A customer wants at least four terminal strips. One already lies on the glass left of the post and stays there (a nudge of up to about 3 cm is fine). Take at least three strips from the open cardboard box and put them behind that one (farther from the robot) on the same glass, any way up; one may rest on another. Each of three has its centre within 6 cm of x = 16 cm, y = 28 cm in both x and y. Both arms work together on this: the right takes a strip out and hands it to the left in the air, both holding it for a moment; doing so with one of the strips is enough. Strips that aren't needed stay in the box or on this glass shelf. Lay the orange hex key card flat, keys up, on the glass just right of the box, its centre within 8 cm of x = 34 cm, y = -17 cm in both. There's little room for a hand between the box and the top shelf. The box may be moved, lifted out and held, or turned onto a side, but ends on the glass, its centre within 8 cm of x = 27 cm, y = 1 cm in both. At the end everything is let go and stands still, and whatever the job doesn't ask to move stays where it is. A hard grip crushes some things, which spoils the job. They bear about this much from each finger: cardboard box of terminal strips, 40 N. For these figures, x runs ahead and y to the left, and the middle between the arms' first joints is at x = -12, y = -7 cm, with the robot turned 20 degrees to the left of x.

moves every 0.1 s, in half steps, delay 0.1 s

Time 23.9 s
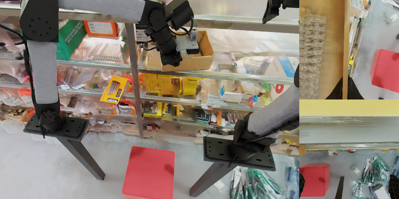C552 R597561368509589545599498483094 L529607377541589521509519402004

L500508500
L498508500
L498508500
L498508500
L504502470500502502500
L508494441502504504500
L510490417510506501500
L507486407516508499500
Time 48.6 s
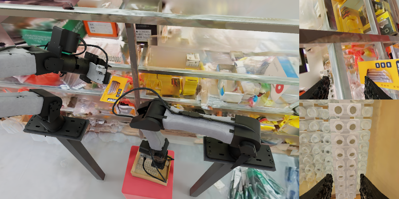C552 R517743328503600509532490594033 L463614376560564548470574440040

R502500498500498500477 L500500500500500500510
R498500498500500500488 L500500500500500500506
R498500500500500500488
R498500500500500500488
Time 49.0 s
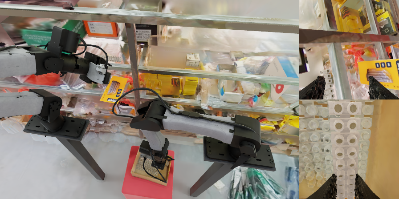C552 R517743328504600509532490594022 L463614376560564548470574440050

R498498500
R498498500
hold
R498472500
R496444500
R494414500
R476394506
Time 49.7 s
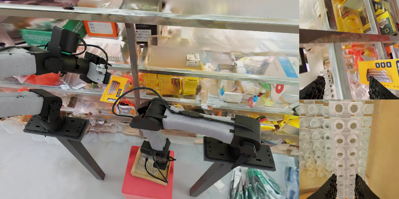C552 R523739326509599507531490595022 L463614376560564548470574440050

R453390514503498512490
R449390514499502514490
R459392509493504515490
R470394502489504513490
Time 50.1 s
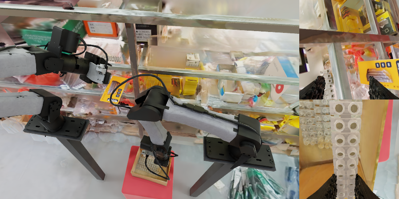C552 R520723327507599508531490595022 L463614376560564548470574440050

R478396498481510515490
R480396498475514518490
R482398499471516520490
R482396499470518522490
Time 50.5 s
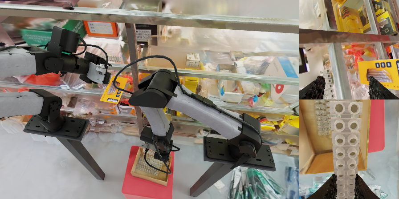C552 R520709326503600499537499593022 L463614376560564548470574440050

R484396495468518525490
R487402493470516522490
R487400491468516523490
R489396491468518523490
